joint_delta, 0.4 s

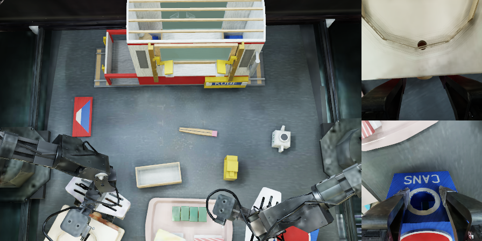R joints 26 7 23 5 63 47, -173 -178 75, -4 -10 -99, 93 -38 0, 41. L joints -9 1 40 -32 60 125, -137 226 54, -44 22 -87, 45 89 0, 47. Camera -147 20 976, 26 -1 -96, -2 -100 0

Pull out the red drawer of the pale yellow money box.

R500500500500500500501 L500500500500500500480
